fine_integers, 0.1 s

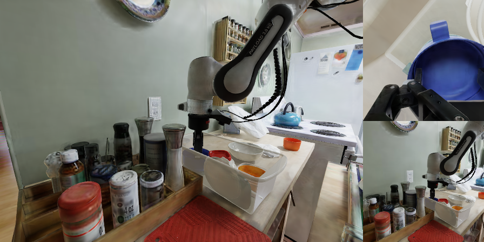R 474 314 46, 1 0 -100, -68 73 0, 75. Camera 137 692 288, 73 -65 -20, -66 -75 1
47356,31442,4644,-11522,29159,-28,7476

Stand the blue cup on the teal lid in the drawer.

47559,31526,4210,-11544,29205,-70,8759
